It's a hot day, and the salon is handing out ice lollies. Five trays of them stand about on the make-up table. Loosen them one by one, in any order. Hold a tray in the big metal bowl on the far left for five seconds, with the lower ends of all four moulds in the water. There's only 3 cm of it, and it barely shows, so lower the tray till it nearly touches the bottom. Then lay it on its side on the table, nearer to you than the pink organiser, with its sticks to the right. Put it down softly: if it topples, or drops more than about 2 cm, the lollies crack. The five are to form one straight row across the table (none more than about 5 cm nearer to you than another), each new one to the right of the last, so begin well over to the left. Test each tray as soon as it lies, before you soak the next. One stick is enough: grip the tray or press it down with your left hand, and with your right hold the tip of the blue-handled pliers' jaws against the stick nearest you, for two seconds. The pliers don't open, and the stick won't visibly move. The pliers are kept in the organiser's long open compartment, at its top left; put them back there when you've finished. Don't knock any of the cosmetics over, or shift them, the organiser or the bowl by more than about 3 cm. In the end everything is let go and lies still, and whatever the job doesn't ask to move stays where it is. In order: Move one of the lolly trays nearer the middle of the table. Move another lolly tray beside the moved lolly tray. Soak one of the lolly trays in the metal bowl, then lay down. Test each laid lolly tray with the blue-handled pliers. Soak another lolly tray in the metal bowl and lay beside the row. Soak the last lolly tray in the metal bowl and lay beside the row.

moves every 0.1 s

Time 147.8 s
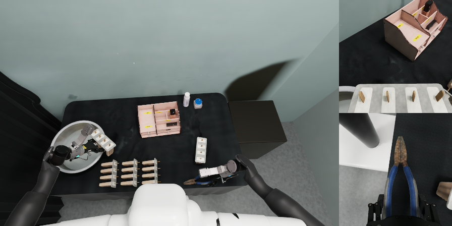C562 R551784288459591493484501599065e618691231 L399760336539579546576500435062e365687227

L530501491496507504490
L539500489496509504490
L526499493497505502490
L525499494498505502490
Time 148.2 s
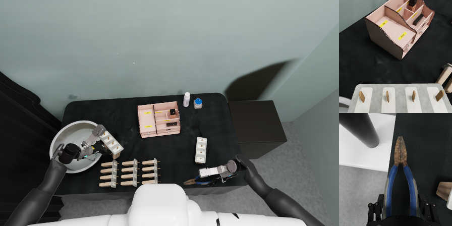C562 R551784288459591493484501599065e618691231 L410760332539583539571500429062e365688230

L530501491497507504490
L538500488496509504490
L525500493498506503490
L525500494498505503490
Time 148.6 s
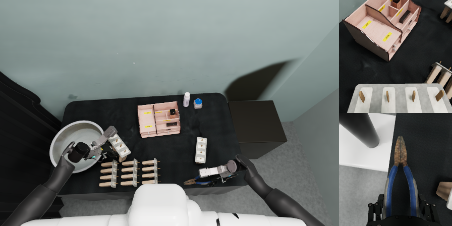C562 R551784288459591493484501599065e618691231 L421760328539586533565500424062e365688234

L530501491497506504490
L539500488496509504490
L525500493498506503490
L525499493498506503490
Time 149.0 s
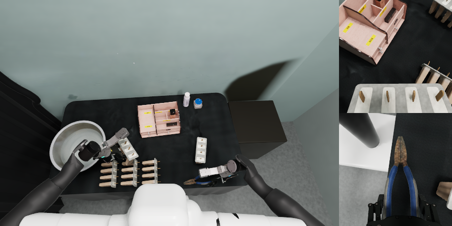C562 R551784288459591493484501599065e618691231 L433760324536590526558500418062e365688242

L529500491497506504490
L538500488497509504490
L524501492498506503490e503507520
L524500492498506503490e505508522
